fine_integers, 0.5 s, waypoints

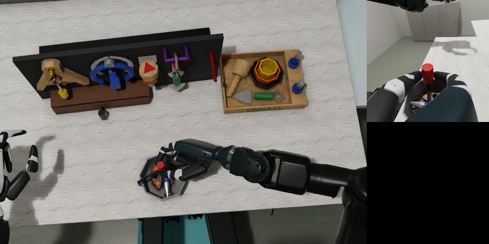R 384 71 148, -31 91 -26, 95 29 -14, 13, tips -7 77 198, 0 109 196, -12 80 139, -35 88 135, -57 99 133. L 443 338 244, 62 -71 -35, 74 36 57, 29, tips -16 82 184, -7 164 173, 5 111 123, 28 117 119, 51 127 115. Camera 150 28 1231, 30 -2 -95, -6 -100 0
38391,7081,14827,-12136,-14647,-7618,1294,-723,7653,19793,-11,10910,19572,-1204,8029,13871,-3496,8836,13474,-5722,9929,13346,44299,33849,24351,13245,14023,-1302,2851,-1578,8199,18400,-699,16365,17283,487,11085,12322,2802,11692,11855,5122,12713,11494

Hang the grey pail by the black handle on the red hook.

39088,6609,16957,-12100,-14697,-7663,0,-723,7649,19794,-11,10912,19573,-1204,8029,13871,-3492,8839,13463,-5722,9929,13346,44287,33826,24344,13244,14030,-1302,3427,-1571,8264,18422,-697,16318,17279,487,11085,12321,2802,11692,11855,5122,12713,11493
